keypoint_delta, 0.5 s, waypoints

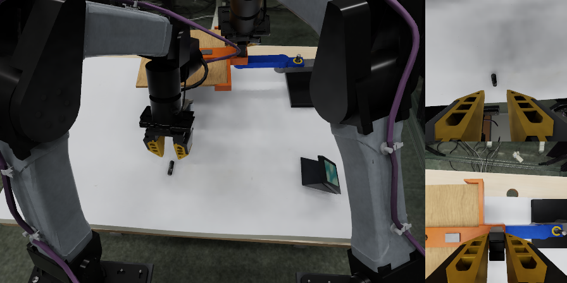R 53 419 580, 1 89 45, 100 -1 0, 20. L -99 509 341, -3 96 -28, 99 -1 -16, 30. Camera 556, -2 81 58, 100 3 0

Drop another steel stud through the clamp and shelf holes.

R500500500514500500486500500 L497530513503493480493491476
